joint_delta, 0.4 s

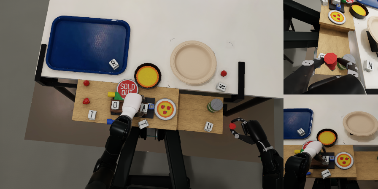R joints 1 -51 -8 -12 -1 0 29, 371 -328 119, 18 71 -68, 96 2 27, 25, tips 0 100 182, 1 140 180, -8 100 123, -30 101 120, -51 110 120. L joints -25 0 -10 -21 81 7 -69, 424 69 62, 0 -49 -87, 100 0 0, 46, tips 12 103 186, 12 161 185, 14 106 127, 37 110 123, 59 116 121. Camera 226 54 1233, 22 2 -98, 9 -100 0

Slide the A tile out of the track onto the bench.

R500500500500500500500485i500500500 L511504497521487490531507t500501500i500500500
